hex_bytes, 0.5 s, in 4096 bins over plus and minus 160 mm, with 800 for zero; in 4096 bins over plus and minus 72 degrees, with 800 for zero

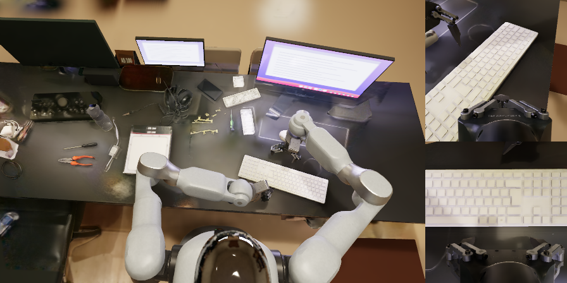R 341 1244 393, -7 98 -20, -95 0 32, 102. L 281 1232 236, 62 77 17, 28 -1 -96, 0. Camera 1282, 0 93 37, 100 1 0

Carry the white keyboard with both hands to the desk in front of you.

8017F884F7FE7FF8000007D27F584B800801800FFF
